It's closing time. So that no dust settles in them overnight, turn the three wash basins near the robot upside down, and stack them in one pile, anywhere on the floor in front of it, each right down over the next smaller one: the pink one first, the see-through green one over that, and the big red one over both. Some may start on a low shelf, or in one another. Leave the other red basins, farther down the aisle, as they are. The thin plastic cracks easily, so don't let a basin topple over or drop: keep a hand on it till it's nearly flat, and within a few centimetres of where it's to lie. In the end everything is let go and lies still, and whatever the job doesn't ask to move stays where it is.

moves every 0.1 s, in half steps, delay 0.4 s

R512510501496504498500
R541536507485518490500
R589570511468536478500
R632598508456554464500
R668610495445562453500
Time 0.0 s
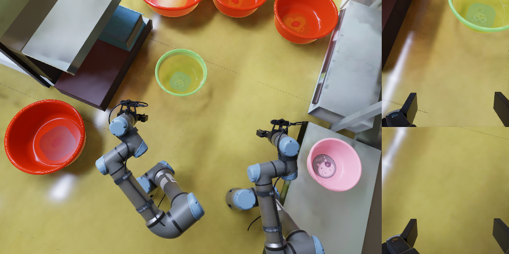C574 R614817335504588547600500492088 L435814355505587548599501488087

R688608477441564442500
R698594464437560436500
R693576458438550432500
R678560460442538434500
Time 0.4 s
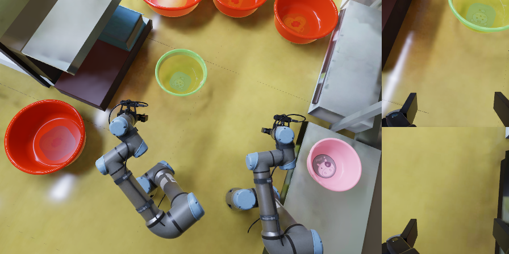C574 R631830336527593524594481471088 L435814355505587548599501488087

R657546467447526441500
R630536478456514452500
R598528488464506465500
R561518496478502479500
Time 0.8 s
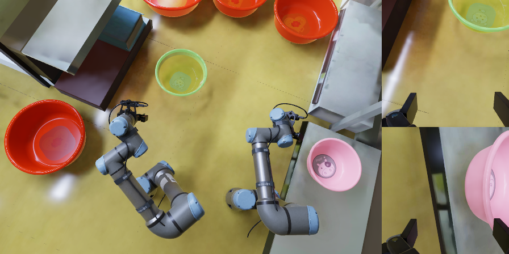C574 R666846330562574474562434459088 L435814355505587548599501488087

R526508499491502491500
R506502501
hold
hold
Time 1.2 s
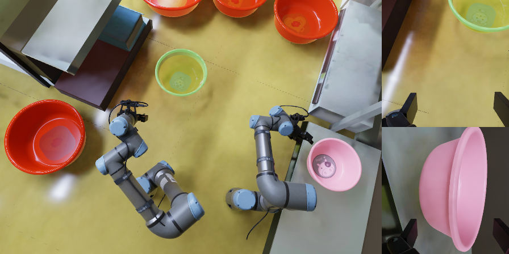C574 R689853326576544452537410476088 L435814355505587548599501488087

hold
R526514485
R568536452500506500500
R587546436498508500500
R556530457498506500500
R516510486
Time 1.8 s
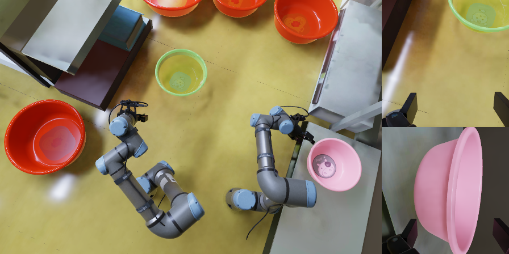C574 R691854325576541450534409477088 L435814355505587548599501488087

hold
hold
hold
hold
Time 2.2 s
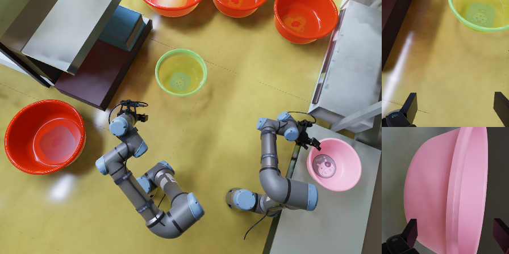C574 R702860317575541447533409476088 L435814355505587548599501488087

R500498500500500500460
R500498500500500500460
R500500500500500500460
R500500500500500500460
R500500500500500500460
R500500500500500500460
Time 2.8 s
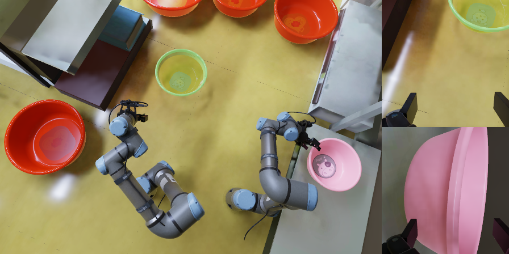C574 R702860317575541447533409477080 L435814355505587548599501488087

R500500500500500500461
R500500500500500500476
R500500500500500500491
hold
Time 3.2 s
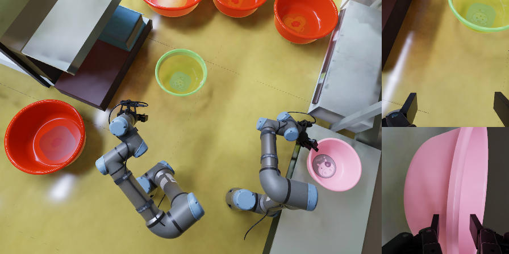C574 R702860317575541447533409477031 L435814355505587548599501488087

hold
hold
hold
hold
